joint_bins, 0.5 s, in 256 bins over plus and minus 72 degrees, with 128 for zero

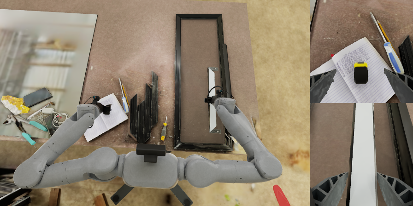R joints 11 -1 -26 -114 113 40 -33, 430 -361 87, 51 0 -86, 0 -100 0, 44. L joints 26 16 -19 -137 -132 43 47, 322 319 135, 45 0 -90, 0 -100 0, 82. Camera 35 -16 1202, 29 2 -96, 6 -100 0

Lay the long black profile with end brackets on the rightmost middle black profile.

123 87 131 124 161 98 93 0 128 128 128 128 128 128 128 254
